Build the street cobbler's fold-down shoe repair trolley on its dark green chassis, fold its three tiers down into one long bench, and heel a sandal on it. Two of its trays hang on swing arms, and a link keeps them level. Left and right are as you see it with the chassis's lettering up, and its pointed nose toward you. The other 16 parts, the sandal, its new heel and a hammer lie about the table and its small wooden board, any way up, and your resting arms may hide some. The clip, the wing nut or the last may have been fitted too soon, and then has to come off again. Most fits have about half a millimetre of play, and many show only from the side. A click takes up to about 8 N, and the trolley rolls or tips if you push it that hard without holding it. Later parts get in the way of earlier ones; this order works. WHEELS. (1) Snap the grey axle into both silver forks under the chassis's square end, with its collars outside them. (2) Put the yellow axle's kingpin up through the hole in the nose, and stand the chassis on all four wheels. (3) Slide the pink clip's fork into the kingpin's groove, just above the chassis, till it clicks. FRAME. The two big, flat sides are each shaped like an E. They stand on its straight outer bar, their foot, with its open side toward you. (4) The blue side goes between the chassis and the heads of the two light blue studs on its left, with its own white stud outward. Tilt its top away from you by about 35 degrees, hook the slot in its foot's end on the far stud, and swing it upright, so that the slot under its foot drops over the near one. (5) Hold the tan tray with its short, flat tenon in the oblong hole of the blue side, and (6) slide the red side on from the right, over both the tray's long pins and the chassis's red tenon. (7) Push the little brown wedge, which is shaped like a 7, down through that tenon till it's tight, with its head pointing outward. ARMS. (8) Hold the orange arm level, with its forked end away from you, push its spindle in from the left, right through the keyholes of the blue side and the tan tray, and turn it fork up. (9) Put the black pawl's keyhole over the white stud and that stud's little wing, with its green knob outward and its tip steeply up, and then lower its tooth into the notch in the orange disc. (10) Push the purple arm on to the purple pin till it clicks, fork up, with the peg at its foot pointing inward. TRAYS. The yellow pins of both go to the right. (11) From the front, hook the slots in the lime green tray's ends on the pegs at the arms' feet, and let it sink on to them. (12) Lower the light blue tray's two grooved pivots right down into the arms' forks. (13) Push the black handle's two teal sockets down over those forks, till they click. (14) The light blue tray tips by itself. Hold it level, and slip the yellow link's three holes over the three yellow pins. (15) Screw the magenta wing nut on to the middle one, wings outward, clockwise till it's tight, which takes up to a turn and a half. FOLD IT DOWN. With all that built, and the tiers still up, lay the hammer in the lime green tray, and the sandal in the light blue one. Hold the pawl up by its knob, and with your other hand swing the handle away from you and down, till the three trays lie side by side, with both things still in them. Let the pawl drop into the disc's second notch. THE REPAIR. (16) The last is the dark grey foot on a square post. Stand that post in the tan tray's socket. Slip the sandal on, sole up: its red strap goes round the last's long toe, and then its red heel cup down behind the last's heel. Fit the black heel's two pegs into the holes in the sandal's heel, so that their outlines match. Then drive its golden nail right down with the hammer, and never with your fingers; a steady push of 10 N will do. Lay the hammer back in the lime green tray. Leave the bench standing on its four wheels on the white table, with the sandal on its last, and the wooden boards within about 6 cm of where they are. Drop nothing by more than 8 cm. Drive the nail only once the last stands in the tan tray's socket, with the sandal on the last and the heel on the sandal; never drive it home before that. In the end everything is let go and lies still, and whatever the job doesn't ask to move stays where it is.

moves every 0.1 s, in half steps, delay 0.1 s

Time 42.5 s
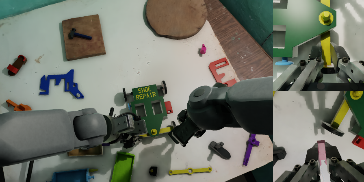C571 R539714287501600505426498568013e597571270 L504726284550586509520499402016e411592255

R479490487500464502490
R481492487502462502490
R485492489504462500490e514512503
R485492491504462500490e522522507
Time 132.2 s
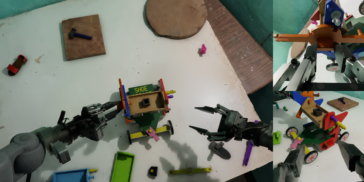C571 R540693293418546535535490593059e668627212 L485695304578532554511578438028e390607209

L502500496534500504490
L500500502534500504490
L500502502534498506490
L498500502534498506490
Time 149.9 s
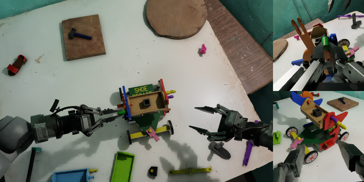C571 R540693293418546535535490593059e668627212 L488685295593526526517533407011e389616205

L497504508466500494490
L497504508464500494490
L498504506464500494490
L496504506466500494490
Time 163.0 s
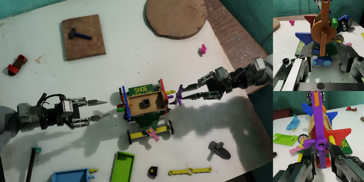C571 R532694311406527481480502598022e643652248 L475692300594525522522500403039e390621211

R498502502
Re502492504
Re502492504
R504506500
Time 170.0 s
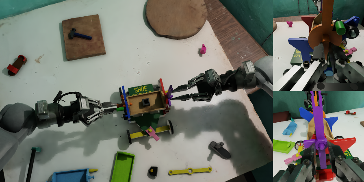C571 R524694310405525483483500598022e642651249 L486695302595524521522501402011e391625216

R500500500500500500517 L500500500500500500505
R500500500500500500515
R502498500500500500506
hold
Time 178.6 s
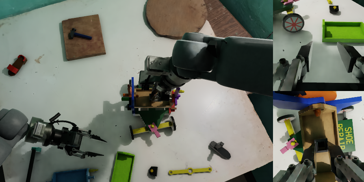C571 R510699310476597500500500600022e598580275 L471719271585550485482500402044e391626214

R523488540504538502490
R527488544504536500490
R521488538502532502490e493472487
R514488531504524502490e485468487
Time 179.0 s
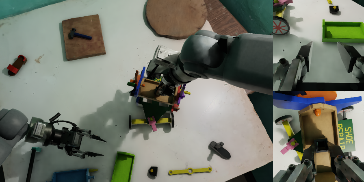C571 R515699317476597506530501595022e600577273 L471719271585550485482500402044e391626214

R512488531504518500490
R510490525504516500490
R504490522504514502490e483476491
R504490522504512502490e477472488
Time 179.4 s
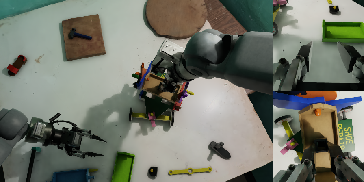C571 R518699320477597510543501590022e598574272 L471719271585550485482500402044e391626214

R505490520504508500490
R503496516
R499500514
R499502514e482490497
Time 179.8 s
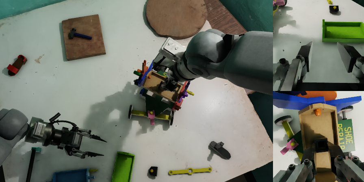C571 R519699321477597511547501588022e595571271 L471719271585550485482500402044e391626214

R499502512e478488496
R501500512
R501500512
R501500510
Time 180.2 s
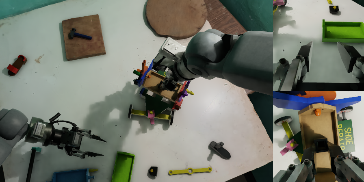C571 R518699322477597511547501588022e593570270 L471719271585550485482500402044e391626214

R501500510
R501500510
R501500510
R501500510
R501500510
R501500510
R501500510
R501500510
R501500510
R501500510
R500500504
R500500500500500500490
R500500500500500500517
R500500502500500500517
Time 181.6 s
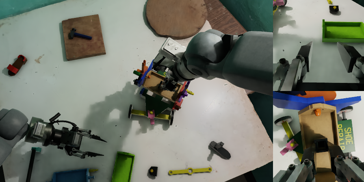C571 R518699321477597511547501588022e593570270 L471719271585550485482500402044e391626214

R500500504500500500515
R500500502500500500506
hold
hold
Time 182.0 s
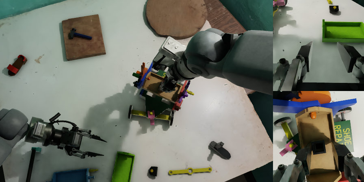C571 R518699322477597512547501588037e593570270 L471719271585550485482500402044e391626214

hold
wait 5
L522514496500500500478
L543526493498500500478
L543522487498502498483
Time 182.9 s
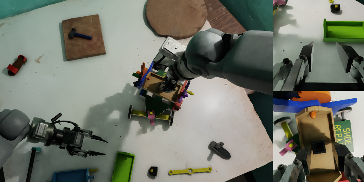C571 R518699322477597512547501588037e593570270 L473721271585550485482500402033e391627214

L533518490498500498494
L526518494
L527516492
L517510493
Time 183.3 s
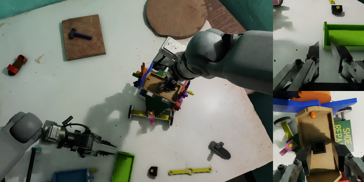C571 R518699322477597512547501588037e593570270 L480724270585549484482500402022e391630216

L512508495
L512510497
L514508497
L512508497
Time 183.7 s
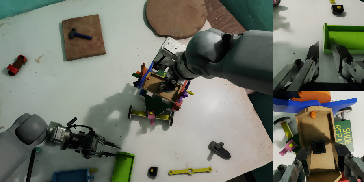C571 R518699322477597512547501588037e593570270 L483726269586549484482500402022e392631217

L510508497
L512508495
L508506497
L504502496500500500478
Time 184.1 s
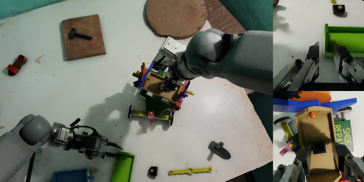C571 R518699322477597512547501588037e593570270 L485727269586549484482500402022e392632218

L498502498500500500478
L498500498500500500486
hold
hold
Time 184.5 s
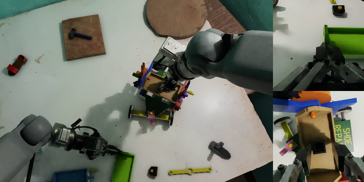C571 R518699322477597512547501588037e593569270 L486727268586549484482500402005e392632218

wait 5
R504486498 L500492500
R506474496 L500482500
R514440495 L503460508500492500496
R519414491504500504500 L509442519502484500496
R517408493509502511523 L510452523502480498496
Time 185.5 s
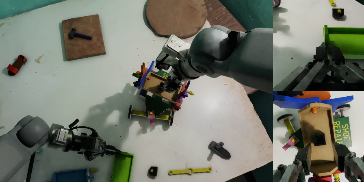C571 R521693320477597511547501588037e596565266 L485723269586550488486499401005e391629215

R517418487511502513523e546444441 L515470521502478498496
R517428483509500513516e538448440 L513484517500476498496
R525430484511502513505 L511484515500476498496
R529430484513504517500 L511486517500474500496
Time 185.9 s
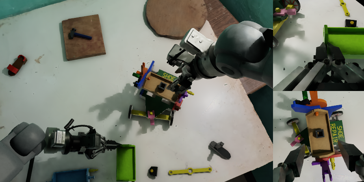C571 R524679318470594517548499588059e604556257 L486718274587550501502500400005e390623210

R523438480511502515500 L511484515500478498496
R530452474517502519500e565476428 L515482515498474498496
R536460470522504526500e586490420 L514482525498466498496
R553480460520504527500 L516478523500466498496
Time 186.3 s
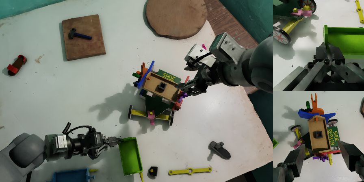C571 R529666314457586529550495587059e619552243 L487716279584550521525500403005e389617206

R547490459520504529500 L517478521500466498496
R545506457518506529500 L516478523500464498496
R543516455518504529500 L519480521500466498496
R543534457516504527500 L521480521500468498496
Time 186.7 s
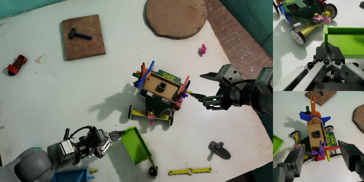C571 R539665308443570543553491585059e641560230 L489713286575550543550501413005e389612203

R541548461516506527500e593604456 L520482523498468498496
R528542470509504519500e564580472 L519486513498480498496
R522550473503504516500 L521488513500484496496
R523554482511504517500 L514490525502478498496
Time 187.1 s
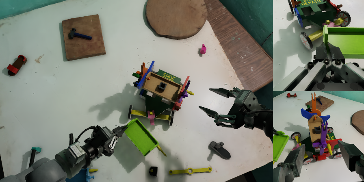C571 R545672302434554552555489583059e656576223 L491710290565550557566500425005e389612203

R530570474507506519500 L518490523500478498496
R519548481499504510500e525554492 L528494536500476498496
R512522495e513524493 L531500548500474498496
R502498504 L533496542502480496496
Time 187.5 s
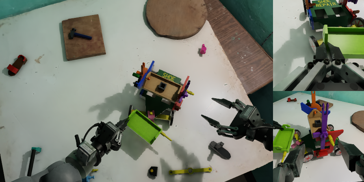C571 R549681298431547555558490581059e661586222 L492711297552551568579500439005e390619207

R500496504 L525494538502484496496
R500496504 L520498533500486498496
R500498504 L518496529502490498496e509546513
L512494525502492498496e508540507
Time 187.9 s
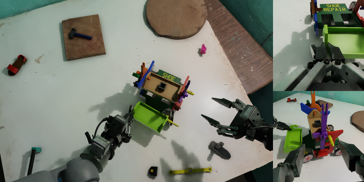C571 R549681298431546555558490581059e661587222 L496712304544551574586500449005e391629213

L507498519502492498496
L509498519502494498496
L511498517500494500496
L509498519500494500496
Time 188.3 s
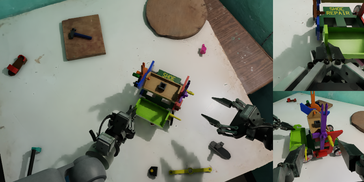C571 R549681299431546555558490581059e661587222 L498712307541550576588499453005e392635215

L511494519502494498496
L505494514
L503494508
L504492506
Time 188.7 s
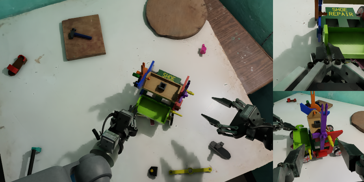C571 R549681299431546555558490581059e661587222 L499713309538551578590499456005e393639217

L504492506
L504492506
L504492506
L502496504
hold
